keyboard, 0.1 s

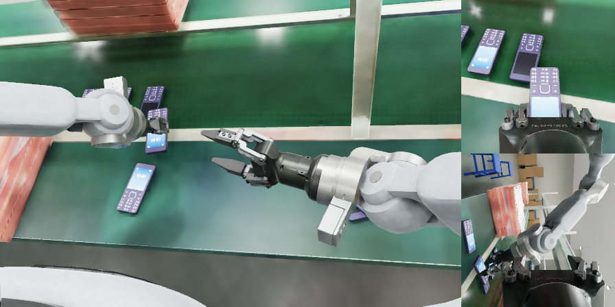R -160 561 388, -91 -1 41, 3 -100 4, 74. L -377 819 637, -3 87 50, 100 2 4, 54. Camera 863, -18 82 54, 98 22 0

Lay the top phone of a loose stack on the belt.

L> d11 f1 w20 e2 x12
